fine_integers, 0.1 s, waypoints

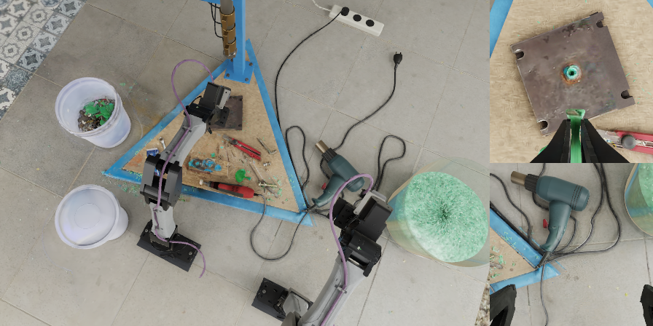R 317 -261 305, 48 -4 -88, -9 -100 0, 89. L 485 276 127, 45 6 -89, 10 -100 -2, 7. Camera 77 -31 1291, 23 11 -97, 44 -90 0
31744,-26126,30477,30184,-1413,7757,8915,48543,27600,12660,-30129,-1407,-7171,687

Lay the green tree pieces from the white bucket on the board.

31726,-26190,30465,30142,-1467,7796,8960,50455,24677,11646,-30557,-82,-7478,0
